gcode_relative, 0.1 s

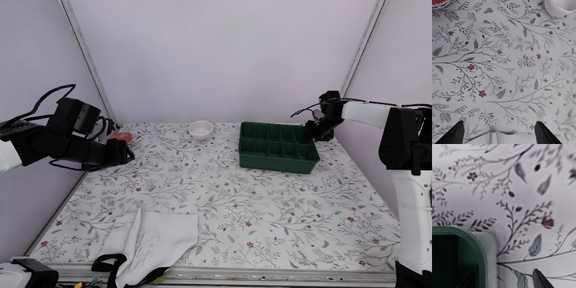R 582 -396 59, 50 2 -87, -16 -98 -11, 52. L 309 304 188, 59 -15 -79, 7 -97 24, 66. Camera -91 5 579, 77 3 -64, 2 -100 -2

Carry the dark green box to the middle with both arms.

T1 G91 G1 X0.0 Y0.0 Z0.0 A0.0 B0.0 C0.0 S9.6
T2 G91 G1 X-2.3 Y-13.0 Z-1.8 A0.3 B0.1 C-0.6 S65.3
